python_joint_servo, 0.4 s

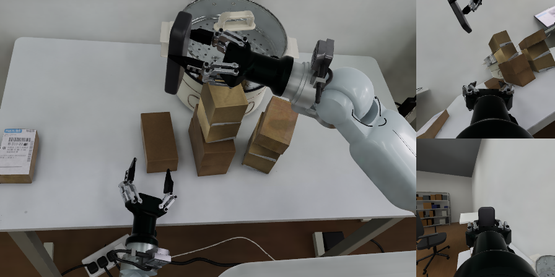R joints -29 59 -9 107 46 -20 -25, 496 121 437, 34 94 1, 94 -34 0, 62. L joints 73 -58 14 -88 10 -17 -46, 452 155 94, 99 -14 5, -10 -88 -46, 83. Camera 8 202 915, 52 -19 -83, -11 -98 16
right.servo_j([-0.500, 1.034, -0.154, 1.872, 0.806, -0.348, -0.431])
right.gripper.move(0.062)
left.servo_j([1.274, -1.019, 0.236, -1.532, 0.177, -0.303, -0.805])
left.gripper.move(0.083)

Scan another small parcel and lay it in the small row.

right.gripper.move(0.022)
left.servo_j([1.176, -1.121, 0.388, -1.474, -0.102, -0.390, -0.942])
